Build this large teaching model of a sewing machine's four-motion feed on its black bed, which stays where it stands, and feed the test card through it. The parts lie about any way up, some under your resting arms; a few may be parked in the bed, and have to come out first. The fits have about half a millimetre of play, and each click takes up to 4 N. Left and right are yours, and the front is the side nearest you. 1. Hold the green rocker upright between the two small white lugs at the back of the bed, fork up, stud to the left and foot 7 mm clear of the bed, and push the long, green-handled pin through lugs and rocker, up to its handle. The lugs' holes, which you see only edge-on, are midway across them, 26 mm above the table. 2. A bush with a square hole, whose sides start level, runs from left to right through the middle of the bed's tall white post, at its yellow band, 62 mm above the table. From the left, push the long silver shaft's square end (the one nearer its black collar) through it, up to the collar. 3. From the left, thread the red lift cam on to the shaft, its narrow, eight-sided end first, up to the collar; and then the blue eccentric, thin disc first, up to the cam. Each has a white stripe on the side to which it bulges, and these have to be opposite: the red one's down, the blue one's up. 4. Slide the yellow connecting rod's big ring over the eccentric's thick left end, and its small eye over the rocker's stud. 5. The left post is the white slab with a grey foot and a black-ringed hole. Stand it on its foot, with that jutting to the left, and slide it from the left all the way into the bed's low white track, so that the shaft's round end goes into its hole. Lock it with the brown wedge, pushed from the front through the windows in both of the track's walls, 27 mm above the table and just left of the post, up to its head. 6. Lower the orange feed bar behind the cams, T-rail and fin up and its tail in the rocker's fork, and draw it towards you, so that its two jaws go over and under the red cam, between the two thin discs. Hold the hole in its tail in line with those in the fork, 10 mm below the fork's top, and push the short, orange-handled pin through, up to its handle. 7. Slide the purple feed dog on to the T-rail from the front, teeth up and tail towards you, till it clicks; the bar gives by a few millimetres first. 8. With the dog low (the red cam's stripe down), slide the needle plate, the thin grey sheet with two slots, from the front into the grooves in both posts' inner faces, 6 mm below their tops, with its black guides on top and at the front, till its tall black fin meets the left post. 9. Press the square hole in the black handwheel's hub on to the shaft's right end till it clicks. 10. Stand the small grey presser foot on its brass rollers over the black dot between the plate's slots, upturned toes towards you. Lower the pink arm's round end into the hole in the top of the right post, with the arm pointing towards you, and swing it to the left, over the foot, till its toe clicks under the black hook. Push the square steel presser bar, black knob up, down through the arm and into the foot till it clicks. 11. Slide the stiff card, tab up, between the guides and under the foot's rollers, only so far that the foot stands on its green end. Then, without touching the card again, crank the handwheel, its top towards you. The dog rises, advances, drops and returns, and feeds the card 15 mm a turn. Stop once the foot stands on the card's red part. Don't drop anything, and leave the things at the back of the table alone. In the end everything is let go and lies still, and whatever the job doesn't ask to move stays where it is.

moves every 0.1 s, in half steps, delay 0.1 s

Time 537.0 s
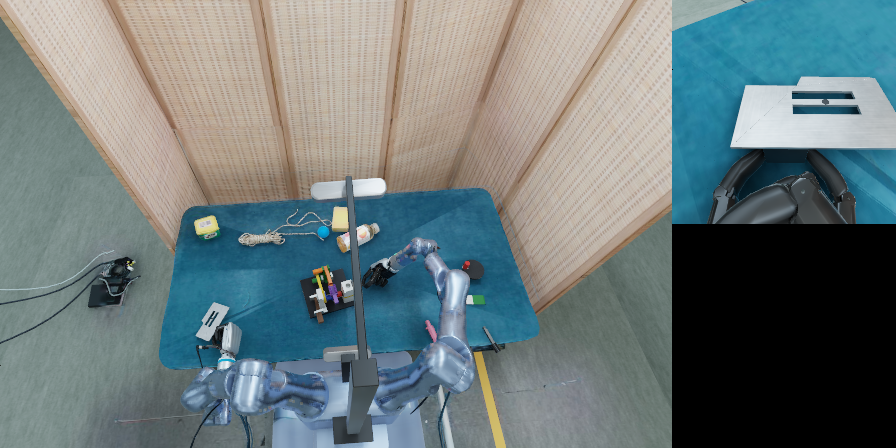C557 R521834398410511458484582555028e578752357 L388848357440576526540500592034e408774300

hold
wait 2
R494500497
R488500495
R487502493
